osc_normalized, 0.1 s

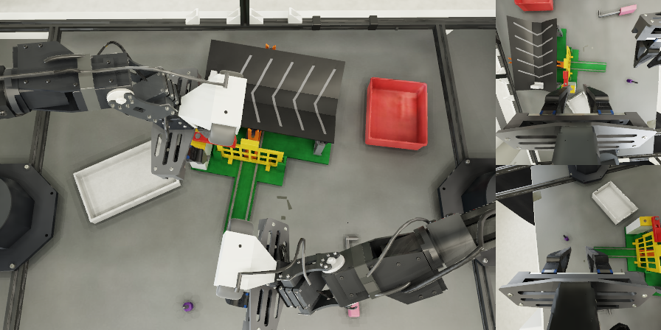R -118 29 145, 7 65 -76, 98 -17 -6, 35. L 74 65 195, -1 -36 -93, -99 14 -4, 36. Camera -146 -1 780, 30 0 -95, -1 -100 0

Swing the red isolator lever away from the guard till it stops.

[-0.022, 0.030, -0.025, -0.017, -0.007, -0.006, -0.11, 0.014, -0.006, -0.013, 0.034, 0.000, 0.000, -0.15]
